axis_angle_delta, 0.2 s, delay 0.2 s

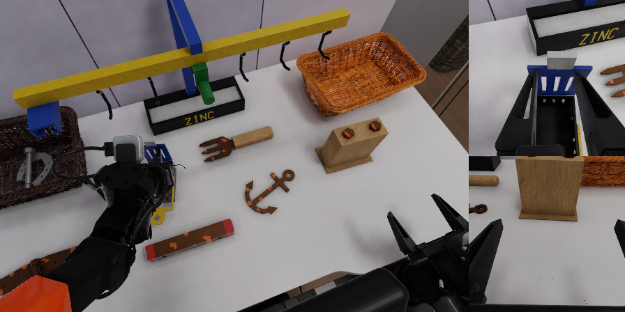R 127 -330 110, 100 0 -7, 0 -100 1, 97. L 410 116 128, 87 -25 -42, -27 -96 1, 32. Camera 89 50 655, 43 -16 -89, -34 -94 0

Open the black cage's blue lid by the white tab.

left position: -0.8 0.2 0.2; rotation: 0.48 0.79 -0.38 0.4; gripper: 3.1
